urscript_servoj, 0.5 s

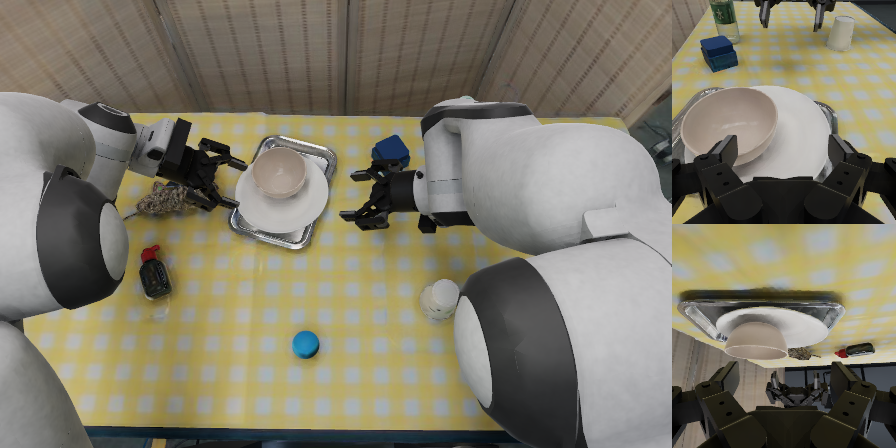R joints 23 18 -18 -135 93 124 -10, 520 -61 128, 23 80 -55, -96 28 1, 80. L joints -1 36 13 -108 -62 101 100, 562 165 105, -12 -83 -54, -99 13 3, 80. Camera 126 -22 898, 40 -1 -92, -3 -100 0
servoj([0.4001, 0.3168, -0.3177, -2.3487, 1.6289, 2.1670, -0.1736]) # right
rq_move(15) # right
servoj([-0.0110, 0.6301, 0.2185, -1.8780, -1.0808, 1.7663, 1.7405]) # left
rq_move(14) # left

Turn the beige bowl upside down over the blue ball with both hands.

servoj([0.3472, 0.5697, -0.2381, -2.1628, 1.8485, 2.0120, -0.2785]) # right
servoj([0.1167, 0.9294, 0.1363, -1.5114, -1.1540, 1.5617, 1.6945]) # left
rq_move(16) # left
